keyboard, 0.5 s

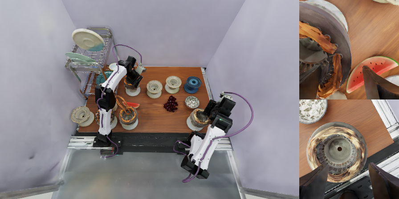R 393 713 317, 35 71 60, 86 0 -50, 56. L -120 806 613, 29 93 22, 67 -3 -74, 56. Camera 961, 1 86 50, 100 -1 0

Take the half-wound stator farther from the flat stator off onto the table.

L> f20 w2 k1 j1
